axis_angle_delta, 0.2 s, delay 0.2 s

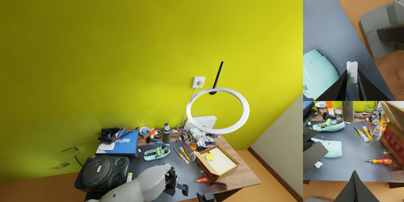R 308 -197 132, 85 14 -50, 17 -99 0, 0. L 351 -58 58, -10 -15 -98, -92 40 3, 18. Base. Camera 150 59 870, 83 1 -56, 1 -100 0

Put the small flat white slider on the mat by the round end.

right position: 0.0 0.0 0.0; rotation: 0.36 0.30 -0.88 0.1
left position: 6.4 -1.7 5.1; rotation: -0.12 -0.40 0.91 3.9; gripper: 1.3
base: 0.0 0.0 0.0
